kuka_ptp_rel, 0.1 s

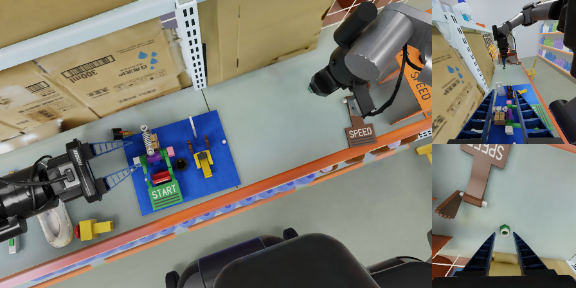R joints -88 -87 87 -98 -99 68 108, 406 -331 40, 10 3 -99, -24 97 0, 39. L joints -34 79 -36 -95 -12 -63 20, 359 136 177, 7 -99 -12, -99 -5 -16, 41. Camera 205 11 846, 18 -6 -98, -33 -94 0

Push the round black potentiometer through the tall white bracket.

R: PTP_REL {A1 -0.43, A2 1.47, A3 0.06, A4 2.01, A5 -0.50, A6 1.51, A7 -0.38}
R: GRIP(40.0)
L: GRIP(41.2)
